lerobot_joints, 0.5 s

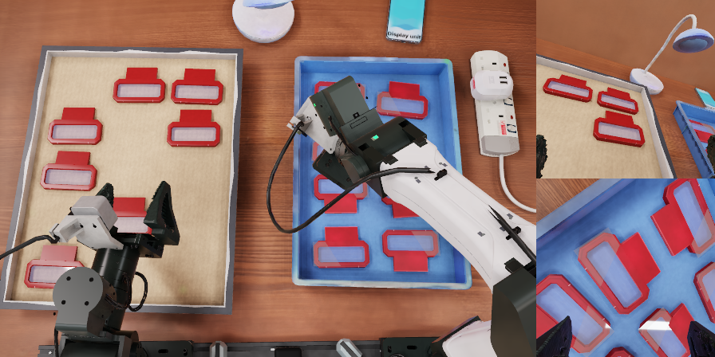R joints 30 94 63 -37 12 -26, 334 -101 106, 41 -1 -91, 73 -59 34, 68. L joints -4 5 1 -4 6 -19, 242 217 176, 98 -17 -13, -11 -93 34, 91. Camera 35 22 888, 30 0 -95, -1 -100 -1
{"right_j1.pos": 30.5, "right_j2.pos": 94.1, "right_j3.pos": 63.0, "right_j4.pos": -37.4, "right_j5.pos": 12.4, "right_j6.pos": -26.5, "right_grip.pos": 74, "left_j1.pos": -3.8, "left_j2.pos": 4.9, "left_j3.pos": 1.4, "left_j4.pos": -3.8, "left_j5.pos": 6.1, "left_j6.pos": -19.3, "left_grip.pos": 100}

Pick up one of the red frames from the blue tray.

{"right_j1.pos": 30.5, "right_j2.pos": 114.6, "right_j3.pos": 91.4, "right_j4.pos": -58.7, "right_j5.pos": 5.5, "right_j6.pos": -44.4, "right_grip.pos": 74, "left_j1.pos": -3.8, "left_j2.pos": 4.9, "left_j3.pos": 1.4, "left_j4.pos": -3.8, "left_j5.pos": 6.1, "left_j6.pos": -19.3, "left_grip.pos": 100}
